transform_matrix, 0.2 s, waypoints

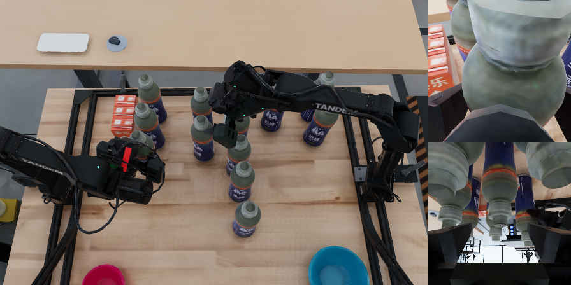R 139 21 246, 12 70 -70, -98 18 1, 79. L 90 211 161, 79 -29 -54, -35 -94 -1, 64. Camera -293 4 1018, 42 1 -91, -1 -100 -1
right matrix: -0.130 -0.984 0.123 0.139 -0.687 0.179 0.704 0.021 -0.715 0.007 -0.700 0.246; gripper: 0.079
left matrix: 0.500 -0.352 0.791 0.090 -0.194 -0.936 -0.294 0.211 0.844 -0.006 -0.536 0.161; gripper: 0.064

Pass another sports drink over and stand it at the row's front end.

right matrix: -0.130 -0.984 0.123 0.140 -0.687 0.179 0.704 0.024 -0.715 0.007 -0.700 0.243; gripper: 0.062
left matrix: 0.500 -0.352 0.791 0.089 -0.193 -0.936 -0.294 0.211 0.844 -0.006 -0.536 0.153; gripper: 0.023
